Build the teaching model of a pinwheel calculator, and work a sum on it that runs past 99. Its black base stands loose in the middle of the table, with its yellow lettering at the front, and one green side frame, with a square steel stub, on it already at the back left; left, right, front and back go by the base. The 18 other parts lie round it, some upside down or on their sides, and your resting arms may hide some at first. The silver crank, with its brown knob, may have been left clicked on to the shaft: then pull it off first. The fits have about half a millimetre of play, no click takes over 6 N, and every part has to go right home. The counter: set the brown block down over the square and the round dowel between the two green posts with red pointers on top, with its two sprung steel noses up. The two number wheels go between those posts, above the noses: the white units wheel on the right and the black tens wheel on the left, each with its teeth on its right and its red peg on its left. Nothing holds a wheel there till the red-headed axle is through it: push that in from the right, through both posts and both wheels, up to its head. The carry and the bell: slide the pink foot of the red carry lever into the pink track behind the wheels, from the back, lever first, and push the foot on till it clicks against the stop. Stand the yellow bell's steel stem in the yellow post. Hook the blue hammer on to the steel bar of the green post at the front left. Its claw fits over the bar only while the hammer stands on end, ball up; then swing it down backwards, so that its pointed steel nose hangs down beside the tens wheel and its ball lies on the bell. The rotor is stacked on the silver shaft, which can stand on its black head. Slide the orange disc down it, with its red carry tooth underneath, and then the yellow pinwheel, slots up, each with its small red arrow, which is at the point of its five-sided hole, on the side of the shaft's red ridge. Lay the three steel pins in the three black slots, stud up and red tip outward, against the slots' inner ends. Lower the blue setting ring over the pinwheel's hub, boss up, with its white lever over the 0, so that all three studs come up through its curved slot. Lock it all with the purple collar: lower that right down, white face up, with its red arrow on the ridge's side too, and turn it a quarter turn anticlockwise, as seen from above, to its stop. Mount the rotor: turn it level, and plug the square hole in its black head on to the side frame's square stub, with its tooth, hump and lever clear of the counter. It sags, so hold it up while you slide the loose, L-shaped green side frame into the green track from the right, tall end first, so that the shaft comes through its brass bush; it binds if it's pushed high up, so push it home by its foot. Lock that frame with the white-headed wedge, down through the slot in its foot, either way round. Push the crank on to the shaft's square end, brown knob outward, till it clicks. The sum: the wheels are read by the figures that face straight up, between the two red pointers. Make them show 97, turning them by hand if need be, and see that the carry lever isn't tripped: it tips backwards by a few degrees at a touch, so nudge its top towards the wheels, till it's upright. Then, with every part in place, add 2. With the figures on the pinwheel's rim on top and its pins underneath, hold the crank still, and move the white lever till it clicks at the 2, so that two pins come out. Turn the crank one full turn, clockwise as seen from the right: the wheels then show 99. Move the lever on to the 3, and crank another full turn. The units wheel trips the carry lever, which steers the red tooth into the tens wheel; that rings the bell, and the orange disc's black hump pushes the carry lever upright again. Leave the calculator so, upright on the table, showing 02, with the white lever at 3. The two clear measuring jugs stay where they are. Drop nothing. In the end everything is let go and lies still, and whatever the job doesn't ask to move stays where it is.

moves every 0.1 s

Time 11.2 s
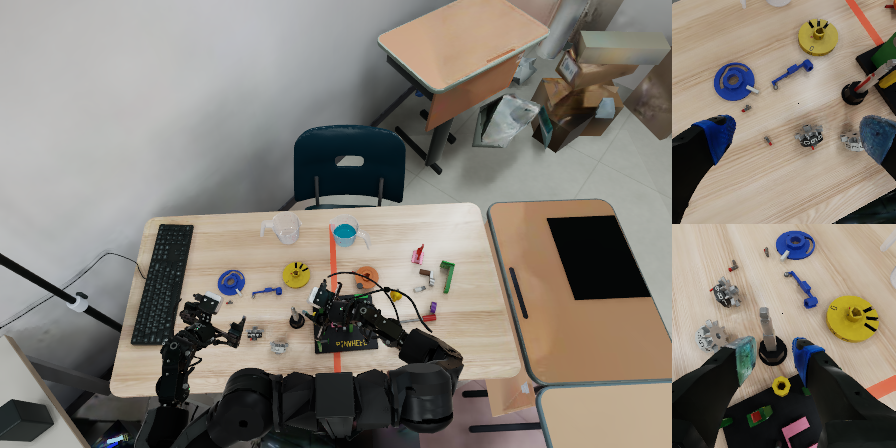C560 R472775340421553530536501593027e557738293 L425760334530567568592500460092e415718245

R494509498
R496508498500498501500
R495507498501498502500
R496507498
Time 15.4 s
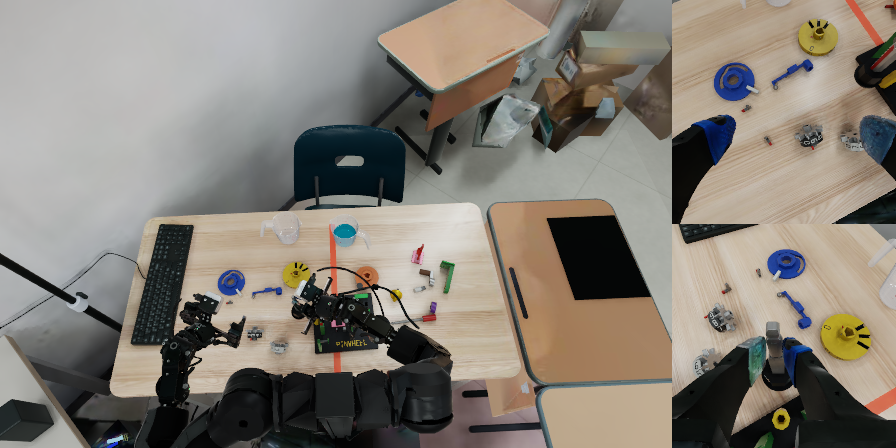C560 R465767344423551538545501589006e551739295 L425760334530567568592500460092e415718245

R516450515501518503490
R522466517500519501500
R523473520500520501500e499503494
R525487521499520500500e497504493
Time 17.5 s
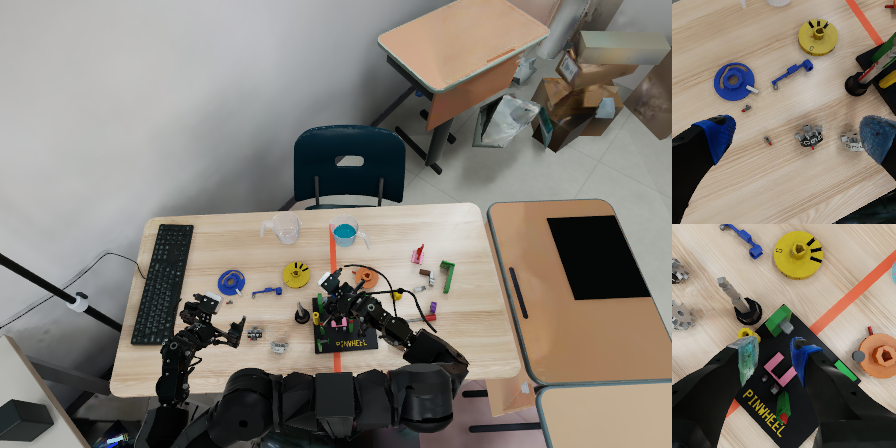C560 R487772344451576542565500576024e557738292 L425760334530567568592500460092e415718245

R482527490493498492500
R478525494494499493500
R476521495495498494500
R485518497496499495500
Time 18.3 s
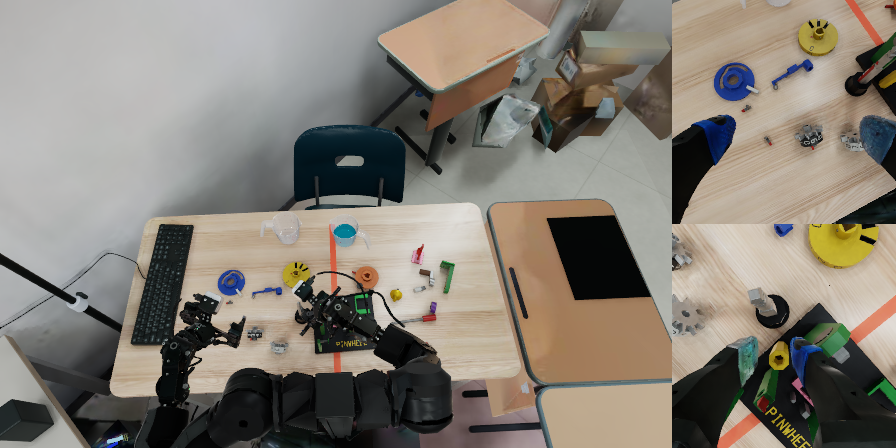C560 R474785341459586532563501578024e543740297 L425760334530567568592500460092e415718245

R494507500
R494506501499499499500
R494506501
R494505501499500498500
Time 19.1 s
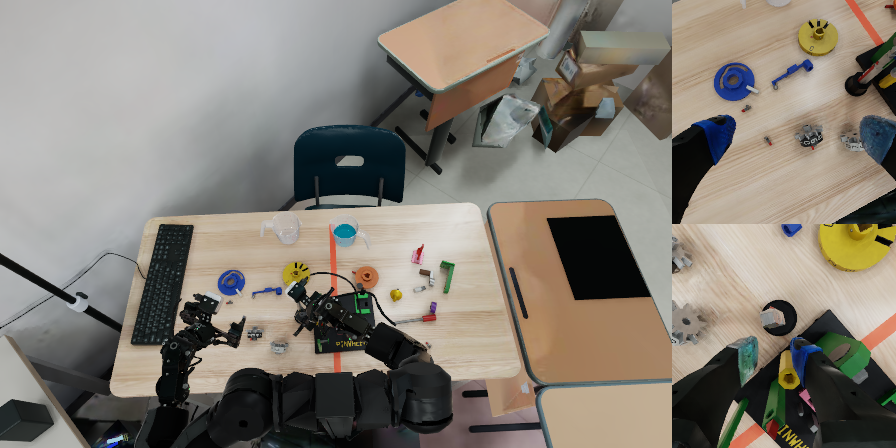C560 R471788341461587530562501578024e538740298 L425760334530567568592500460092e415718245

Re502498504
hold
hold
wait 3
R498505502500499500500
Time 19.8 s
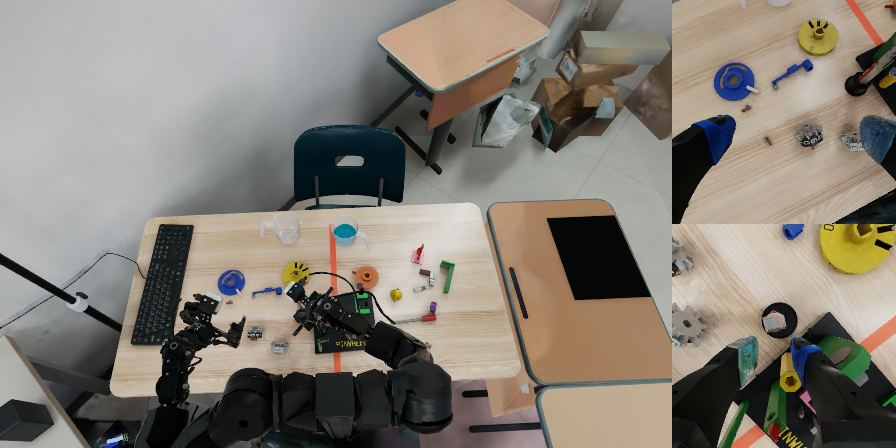C560 R470788342461587530562501578024e538740299 L425760334530567568592500460092e415718245

R496509504
R498507503
R495505501500498501500
R495506502
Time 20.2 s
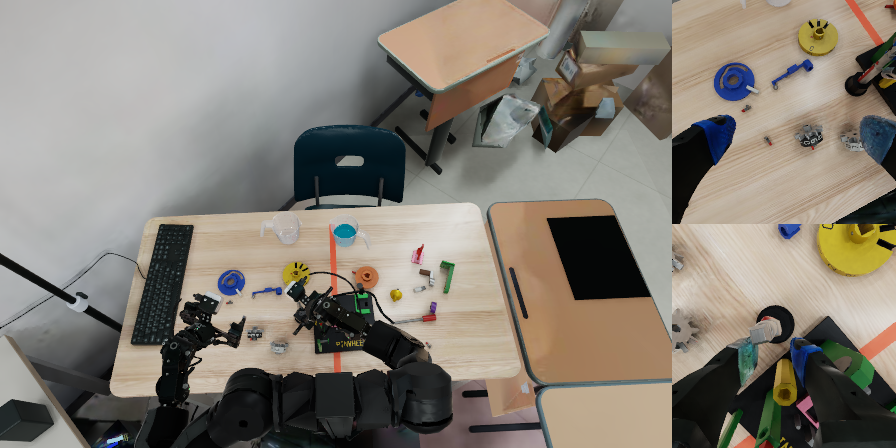C560 R469792343461587530562501579024e536739300 L425760334530567568592500460092e415718245

R496507502
R496505502e497496507
R496505502e497495508
R497506503
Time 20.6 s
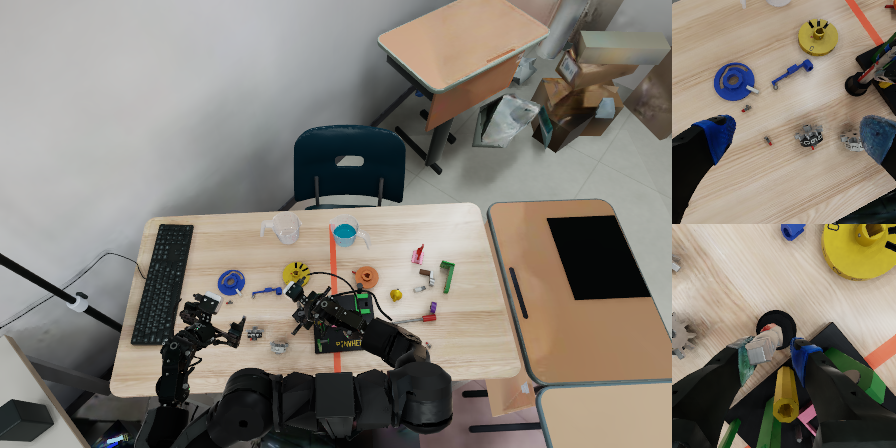C560 R468795344460587530561501579024e535738301 L425760334530567568592500460092e415718245

R498505502
R497502500
hold
R499499500500499499476
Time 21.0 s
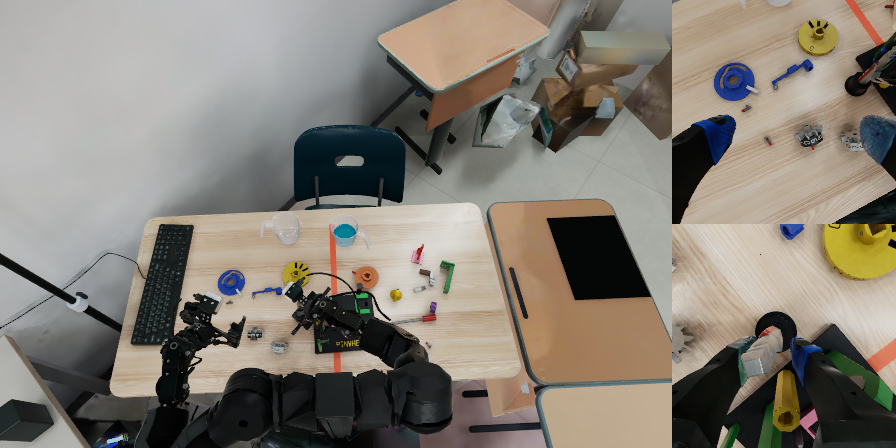C560 R468796344461587529561501579020e534738301 L425760334530567568592500460092e415718245

R499499501500499500476
R499499501500499500485
R499499500500500500485
R499499500500500500485
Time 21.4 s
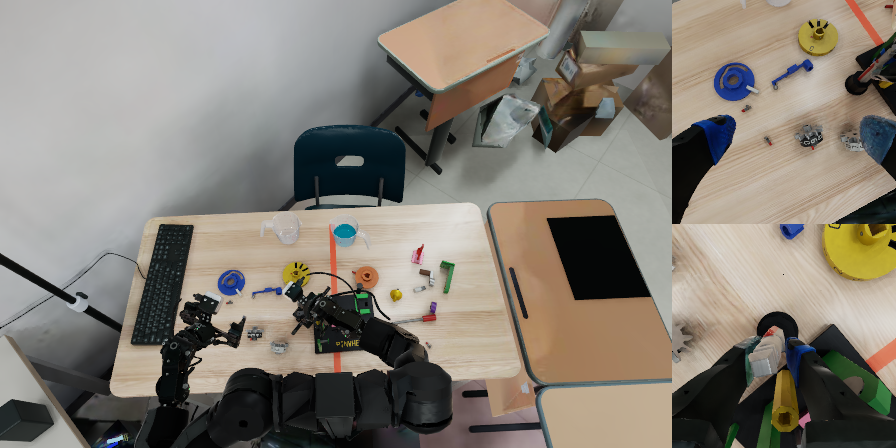C560 R468796344461587529561501579016e534738302 L425760334530567568592500460092e415718245

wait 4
R501496501
R502492501
R502489501
R503488501
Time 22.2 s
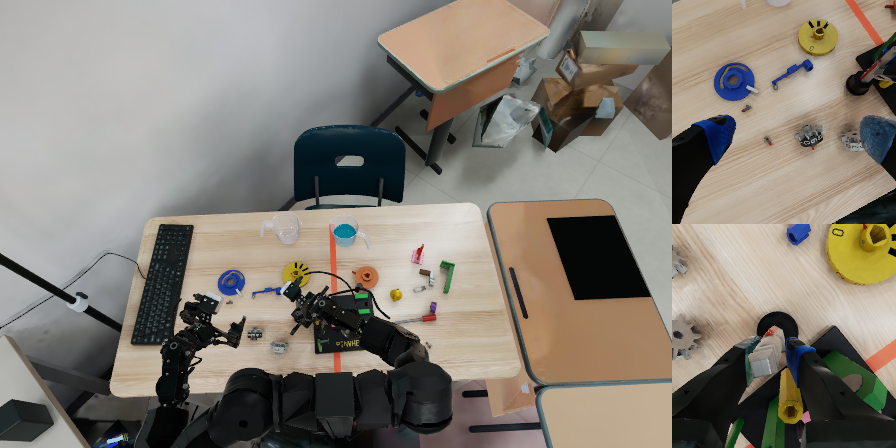C560 R467793343461587528560501580016e535738302 L425760334530567568592500460092e415718245

R503493502
R501497502
R501499501
hold
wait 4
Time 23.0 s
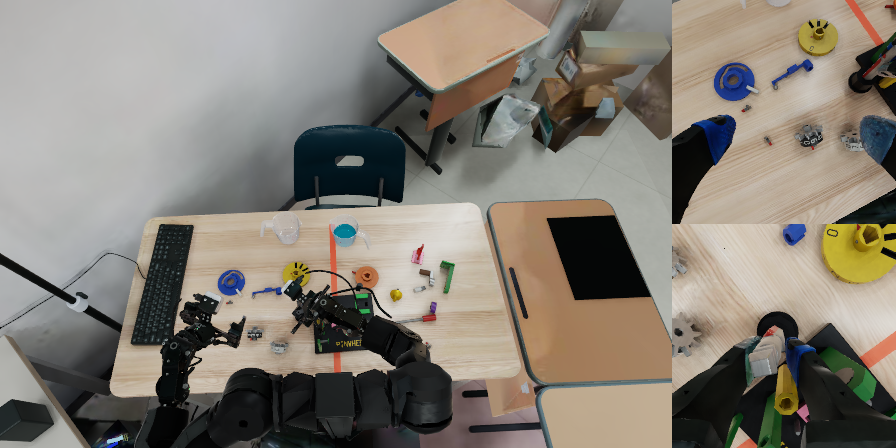C560 R468791344461587529560501580016e535737303 L425760334530567568592500460092e415718245

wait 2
R498498513500503500490
R495496525500505499490
R496496534501506499490
R496497533501504500490
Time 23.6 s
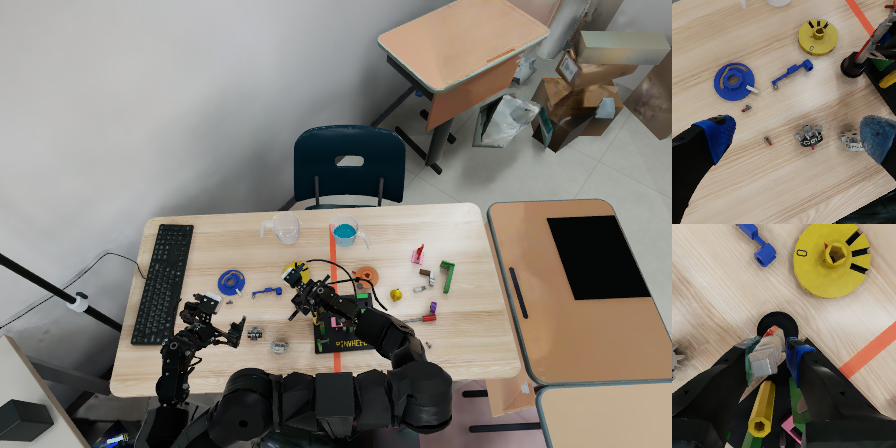C560 R467790352463587532565500576016e531735306 L425760334530567568592500460092e415718245

R505501530500505500490
R512502530500505499490
R518501526499505499490
R521500522500505500490
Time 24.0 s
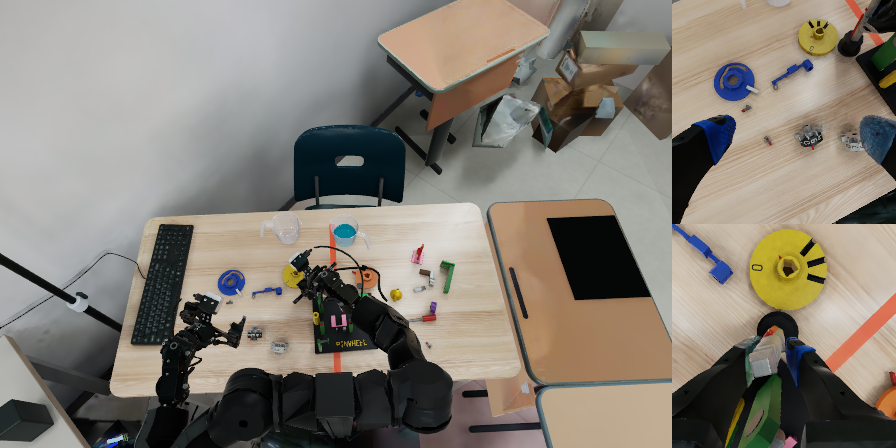C560 R472790365466588534571500570016e528731310 L425760334530567568592500460092e415718245

R526500515500504500490
R532501511500504499490e523498504
R533500507500504499490e527499502
R527499504501502499490
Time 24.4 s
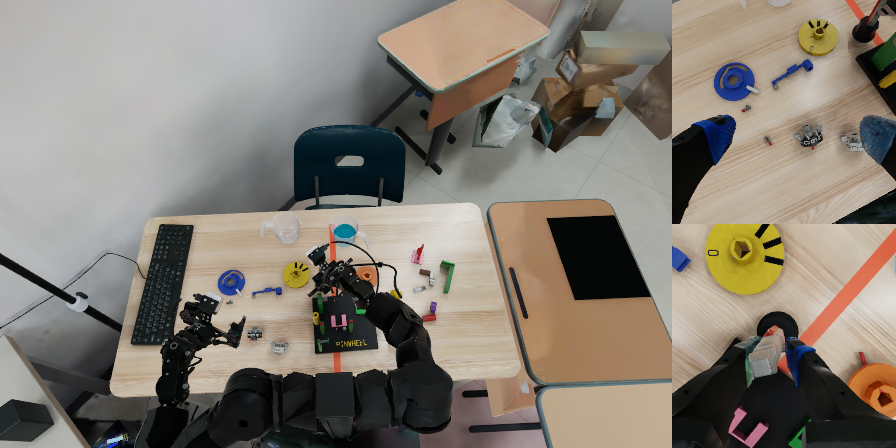C560 R484790369468588536575500566016e536730311 L425760334530567568592500460092e415718245

R518499501
R514503499
R512506498
R511507498
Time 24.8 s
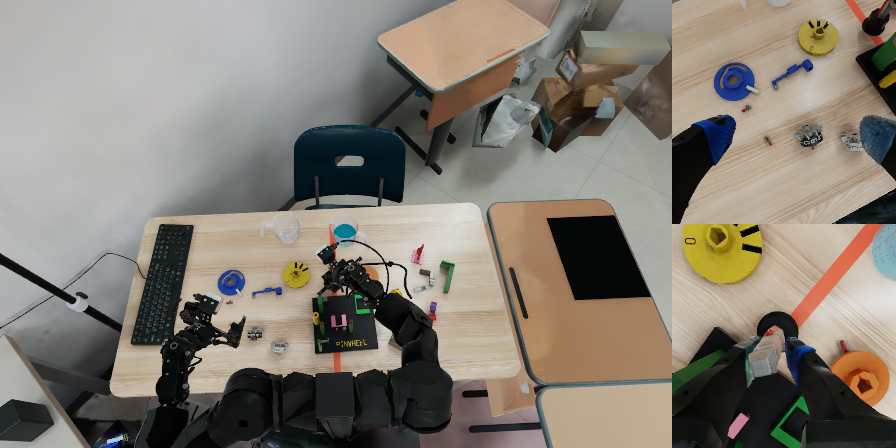C560 R490791370469587537576499565016e541731310 L425760334530567568592500460092e415718245

R509505499
R507504498
R506504498
R505504498
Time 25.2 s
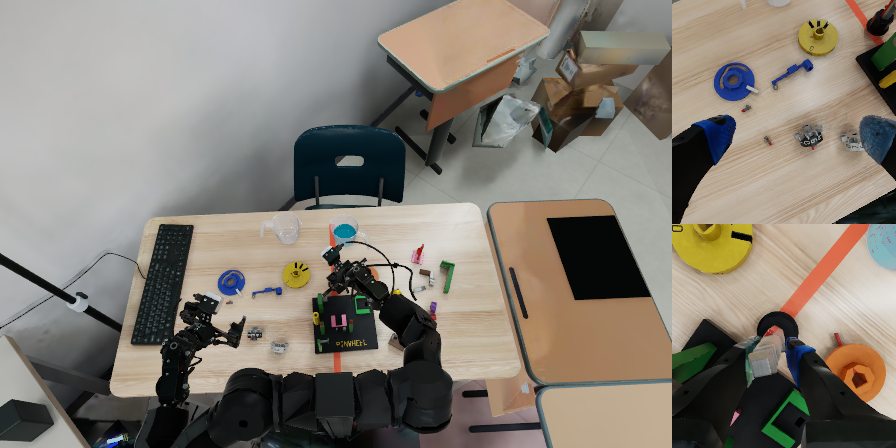C560 R493792370469587537576499565016e543731310 L425760334530567568592500460092e415718245

R506504499
R505503499
R503502499
hold
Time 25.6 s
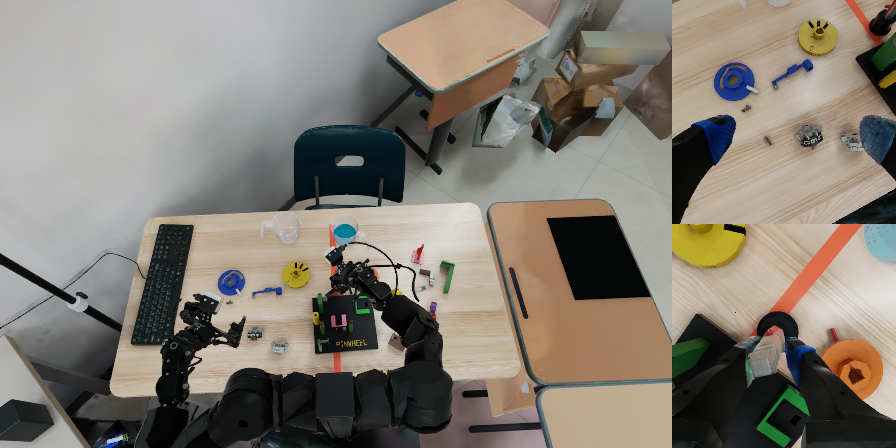C560 R495793370469587537576499565016e544731309 L425760334530567568592500460092e415718245

hold
hold
hold
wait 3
R500503499
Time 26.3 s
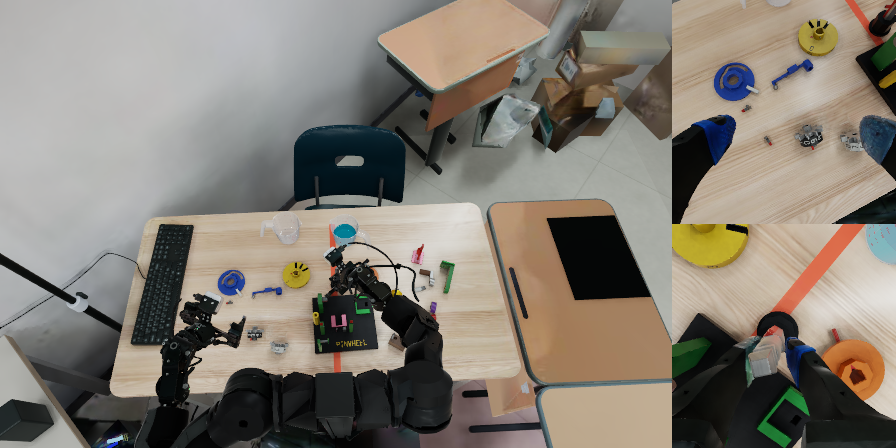C560 R495793369468587537575499566016e544731309 L425760334530567568592500460092e415718245

R500505498500499501490
R501507498
R502509498
R502506499
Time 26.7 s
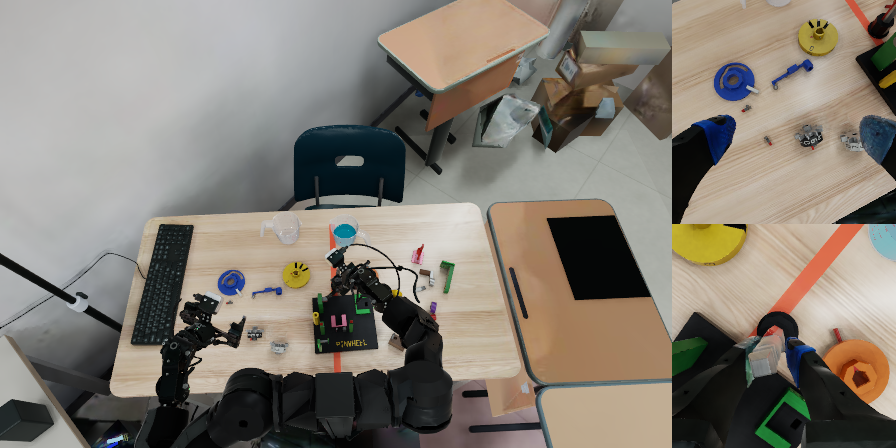C560 R496795369467587537576501566016e544732309 L425760334530567568592500460092e415718245

R500503499
hold
hold
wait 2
R500500500500500500514
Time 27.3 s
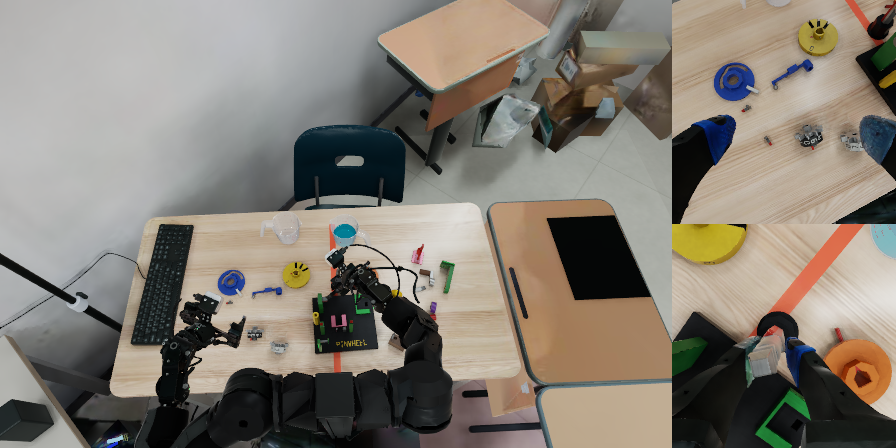C560 R495796369467587537575501566016e544732309 L425760334530567568592500460092e415718245

R501500501500500500514
R502500501500500500511
hold
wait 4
R504489495
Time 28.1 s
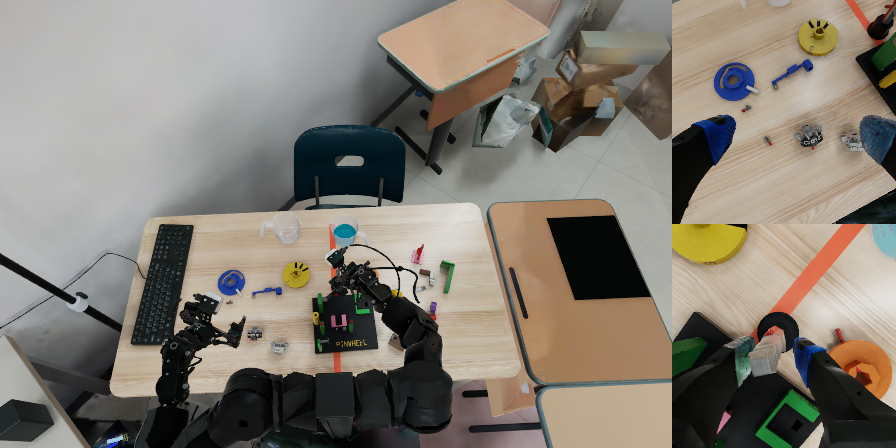C560 R495795369467587537575501566028e545732308 L425760334530567568592500460092e415718245

R508478489
R515477483498498498500
R520481477496496495500
R518485479496496495500
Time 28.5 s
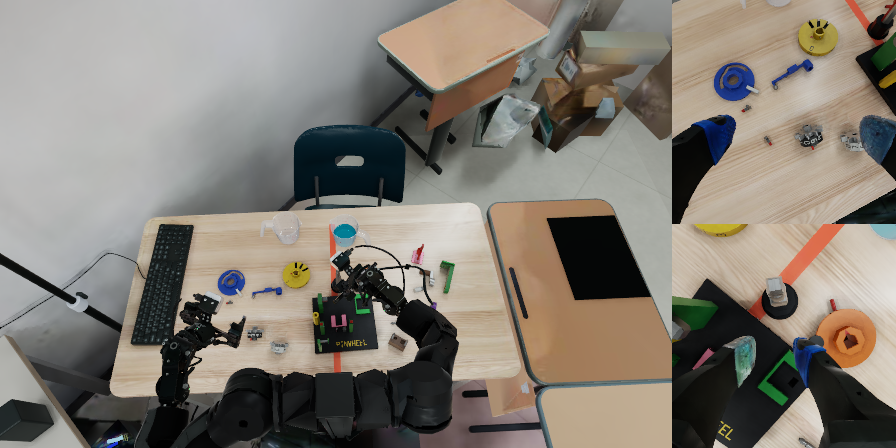C560 R502787362470590532572500569028e555730305 L425760334530567568592500460092e415718245

R519490479496496495514
R523494475496495494514
R527496472495495493508
R516497482497497496500
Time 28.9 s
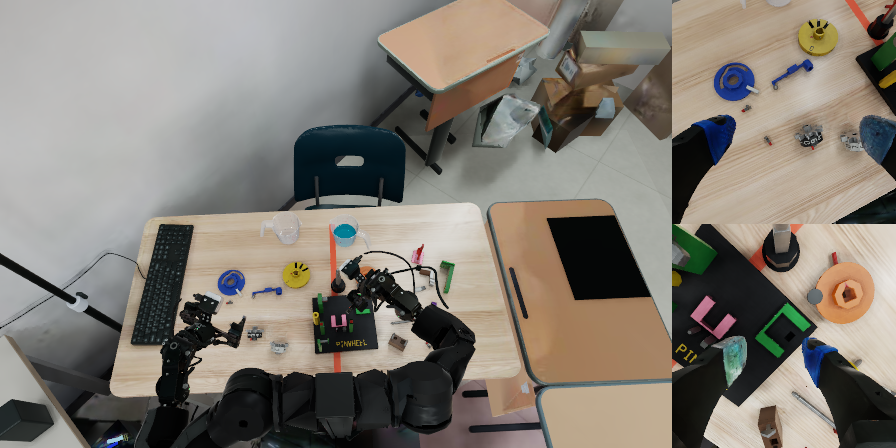C560 R511785353476594526569498573042e563728302 L425760334530567568592500460092e415718245

R515499483497497497500
R522501476495496495500
R528502472495496493500
R516501481497497496500
